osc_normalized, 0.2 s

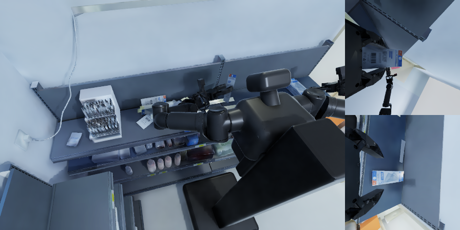R 287 -679 153, 73 1 -68, 5 -100 4, 103. L 385 -62 205, 20 -97 13, -84 -10 53, 75. Camera -367 512 1027, 59 -14 -80, -23 -97 0

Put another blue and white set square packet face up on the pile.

[0.000, 0.000, 0.000, 0.000, 0.000, 0.000, -1.00, 0.046, -0.200, 0.017, -0.182, 0.271, 0.118, -0.20]
